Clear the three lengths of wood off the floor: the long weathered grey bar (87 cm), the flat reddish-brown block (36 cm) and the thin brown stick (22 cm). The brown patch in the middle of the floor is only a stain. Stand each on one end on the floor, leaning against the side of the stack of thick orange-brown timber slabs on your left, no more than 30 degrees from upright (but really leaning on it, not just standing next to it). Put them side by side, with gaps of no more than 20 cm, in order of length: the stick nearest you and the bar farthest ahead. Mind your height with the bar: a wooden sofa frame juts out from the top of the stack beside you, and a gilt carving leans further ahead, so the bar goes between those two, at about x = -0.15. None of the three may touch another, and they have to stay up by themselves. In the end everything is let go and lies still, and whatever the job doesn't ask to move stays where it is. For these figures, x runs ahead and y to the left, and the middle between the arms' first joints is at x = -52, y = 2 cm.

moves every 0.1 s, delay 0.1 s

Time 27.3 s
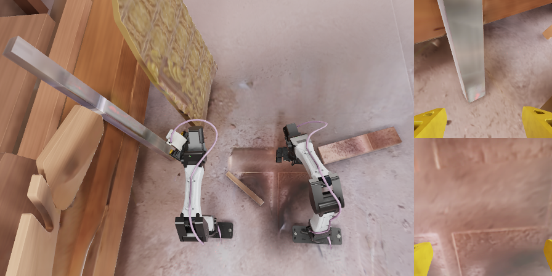C566 R542836358501600503599499486093 L419792368434560544552494585063

R533494515500517503500 L532527480495504484500
R531496514500516502500 L530525481495504485500
R533498514499517502500 L531525480494504485500
R535501514499517502500 L532525480494503484500
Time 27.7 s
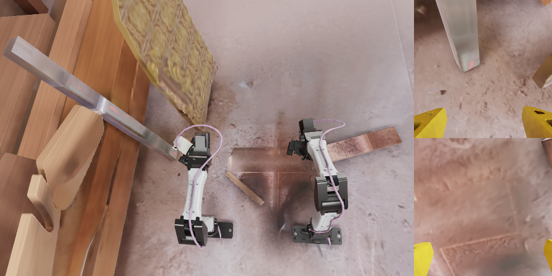C566 R552833362501600505595501470093 L427800364445571544556492583063

R534502514498517502500 L531523481494503485500
R536502513499517502500 L532524480494503485500
R536501514499517502500 L533524479494503485500
R536501513499517502500 L532523479493503486500
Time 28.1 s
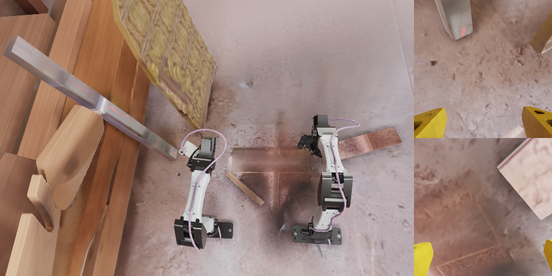C566 R566833366501600506587502452093 L439809359461582542560488579063

R538502513500517502500 L532522479493503486500
R539503512500517502500 L533521479493503486500
R540503512500517502500 L534522478493503486500
R542503513500517502500 L534521477493503485500
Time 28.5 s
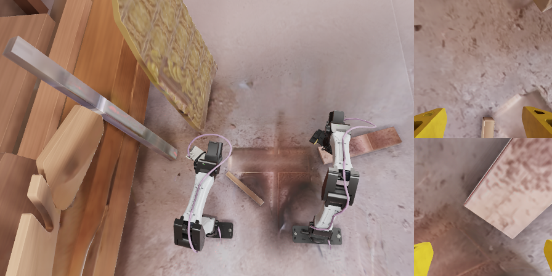C566 R578832370502600507579502438093 L448815354473589538562486577063

R542503512500517502500 L534521477492503485500
R542503511500517502500 L535520477492503486500
R542504510500518502500 L536519478492503486500
R542504510500518502500 L537519478492503485500
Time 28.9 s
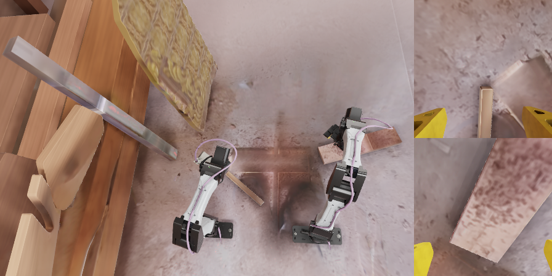C566 R595831374504600509564504423093 L460824346490595530565484574063

R540505509500517502500 L535517480493502485500
R537506508499517502500 L535517481493503485500
R533507506499517502500 L532515483493503486500
R528508505499516502500 L528514485494502488500
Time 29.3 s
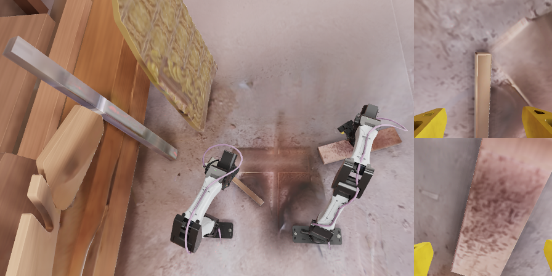C566 R607831376505599510552506414093 L469829341503597523566481572063

R522508503499513501500 L523511488495501490500
R517509502498512501500 L518511490495501491500
R513509502498511501500 L514510492495501492500
R511510502498510501500 L511510494495501493500
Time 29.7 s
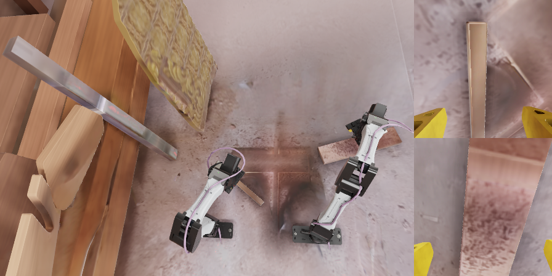C566 R614831377506599510539507408093 L477833337515597517567477571063

R510510501498509501500 L509509495495501495500
R510510501498508501500 L508509495495501496500
R510510502498508500500 L507508495496501496500
R510510502498508500500 L506509494496501496500
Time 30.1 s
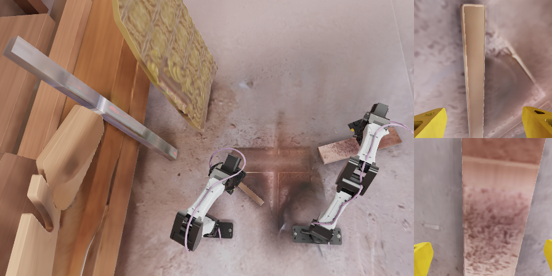C566 R615832377506599509532507406093 L479836336520597514567476571063

R510510502498507500500 L505508494496501496500
R509508502499506500500 L504505496497501498500
R508508501499504500500 L502503497
R506507501499503500500 L500502498
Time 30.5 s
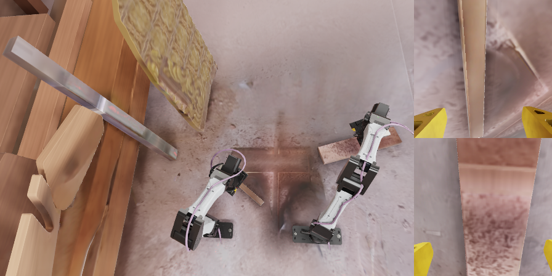C566 R616833378507599509528506404093 L481837335523597511567476570063

R505507501 L499502498
R505508501 L499502498
R505508500 L498502497
R505507500 L498502497
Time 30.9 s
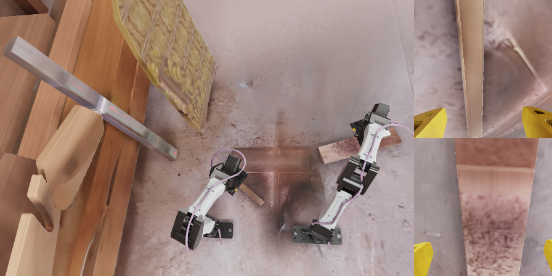C566 R617834377506599508527506404093 L481837335524596511567475570063

R504505501 L498501498
R502501501 L498501498
R501499502 L499501498
hold
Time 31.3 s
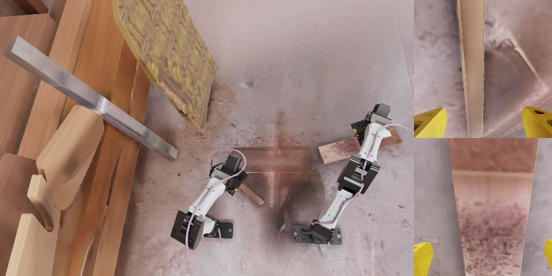C566 R618835377506600507526505404093 L481838335524597511567476570063

hold
hold
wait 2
R499511499497500502500
R499522498494500503500
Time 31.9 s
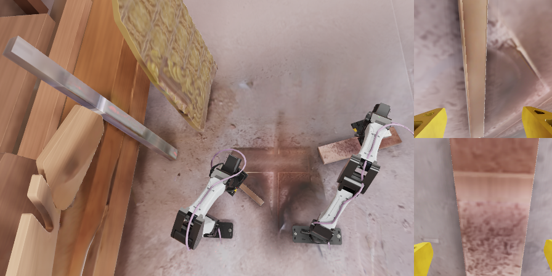C566 R618835378507600507526505404093 L481838334523597510567476571063

R499531498493500504500 L502511502494502503500
R498535496492500505500 L504522504489505507500
R498529496493500504500 L505530504485505509500
R499522498495500503500 L505528505486505508500
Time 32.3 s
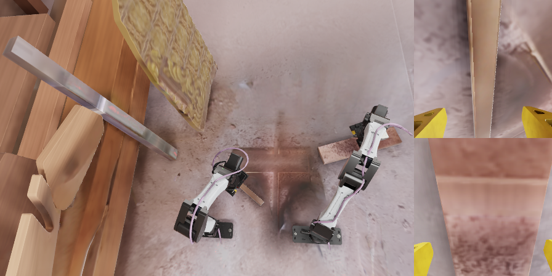C566 R618845378503600501526500403093 L481844334518598500569487571063

R499516498496500503500 L504523503489503506500
R499515498497500502500 L504520501491503505500
R498512498497500502500 L504512500494502503491
R498509497497500502500 L504506502497502501491
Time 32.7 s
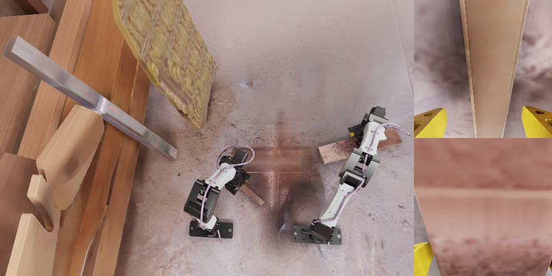C566 R618851378501600497526497403093 L481854334509598485571505570058

R499506498 L503500503500501500485
R498503498 L503498503501501500489
R498501497 L503498503500501500494
R498501496 L503498503
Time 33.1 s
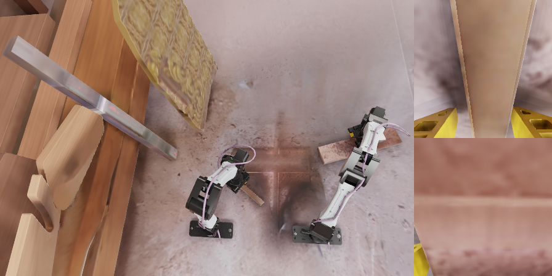C566 R618852378500600496526496403093 L481854334509598484571505570044

R498501496 L503498503
R498501497 L501498501
R498501497 L500499499500501500491
R498500498 L499499498500500500491
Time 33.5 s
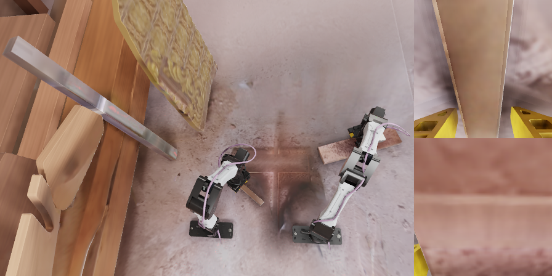C566 R618852378500600496526496404093 L482854335509598485572504569040

R499500498500500500460 L499499498500500500461
R499500499500500500460 L499499499500500500465
R499500500501500500460 L500499499500500500478
R499500501501500500460 L500499499500500500478
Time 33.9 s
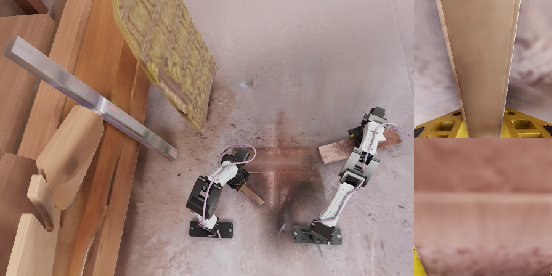C566 R618852377500600495526495404083 L482854335509598484572505569023

R499500501501500500460 L500499499500500500478
R499493501 L500492500
R499486501 L500484500
R499470500 L500469501
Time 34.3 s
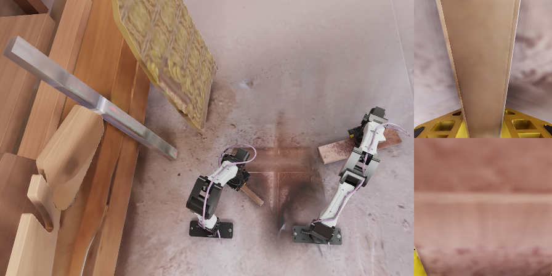C566 R618852377500600495526495404083 L481853334508598483572506569023

R499455501 L501457503
R499457501 L500466501
R501464504 L498481497
R500476502 L496495494
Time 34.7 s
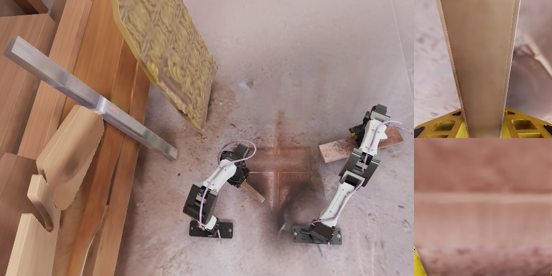C566 R618846377499600494526494404083 L483843336510599486572503569023

R499479500 L497499496
R501479503
R501479504504500499490
R502480505504500498490
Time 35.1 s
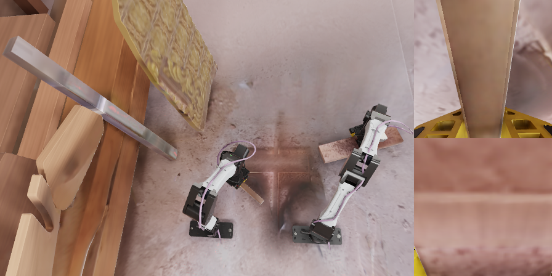C566 R617845376498600492526493404083 L482843334508598484572505569023

R502483504504500498490
R501486503503500498490
R501487502
R501488502
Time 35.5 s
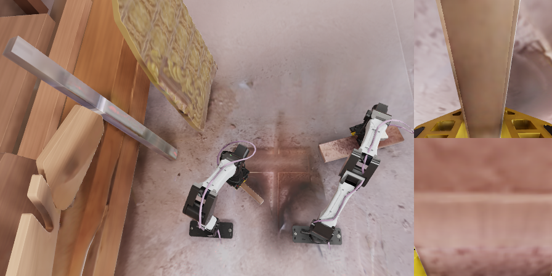C566 R618844377498600493526494404083 L482843334508598484572505569023

R501489503
R501493503
R501498502
R500503501
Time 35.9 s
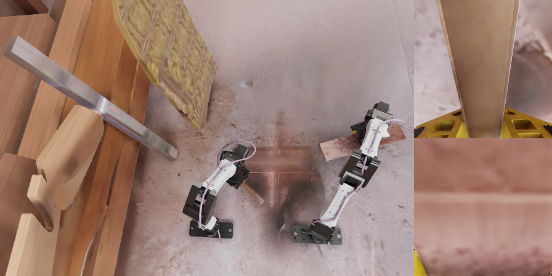C566 R618840377500600496526496403083 L482842334508598484572505569023

R500504500
R500504500
R500504499
R500504500
R500503500
R500503500
R500503499
R500503499
R488502501499496501490 L488493500503498502490
R475501502499491501490 L474486499505496504490
R465500501499488502490 L463479498506495506490
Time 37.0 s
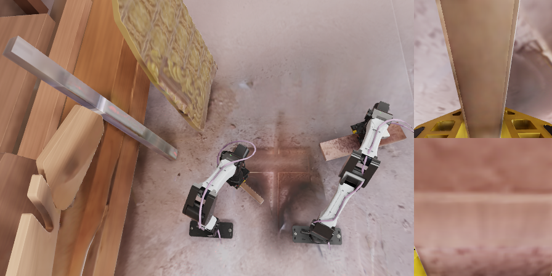C566 R617841377500600495526496404083 L481840335510599487572502570023

R456496502499485502490 L454479493505494509490
R456490504501484501490 L451483488502495511490
R459488505502484501490 L450486486501495512490
R461490502502485501490 L450487485501495513490
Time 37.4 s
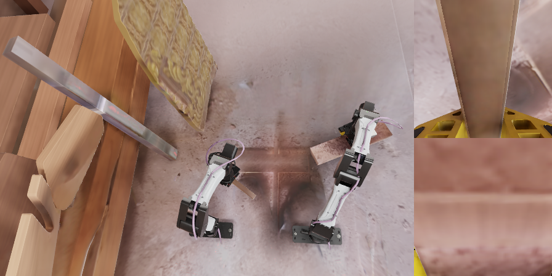C566 R603841378499600493540494409083 L469832337506600497566498576023

R462493500501485501490 L450487484501496513490
R461495499500485501490 L451487484501496513490
R460496499500485501490 L450488484501495514490
R459496498501485501490 L450488484501495514490
